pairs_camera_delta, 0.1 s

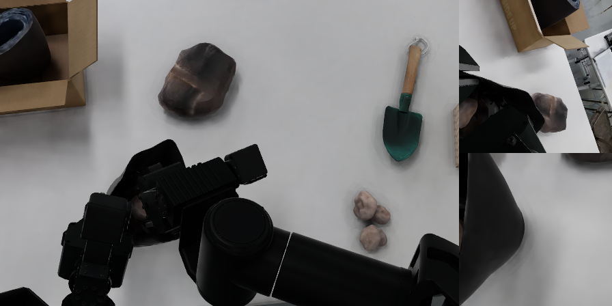R -118 74 971, -39 15 91, 37 93 1, 51. L -168 75 900, -4 -52 85, 96 22 17, 9. Camera 1031, 0 -31 -95

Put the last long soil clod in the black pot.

R: position x=+4 y=-1 z=-11 rotation rx=+0.1 ry=-0.1 rz=+0.0 grip=+1 | L: position x=+0 y=+0 z=+0 grip=-9
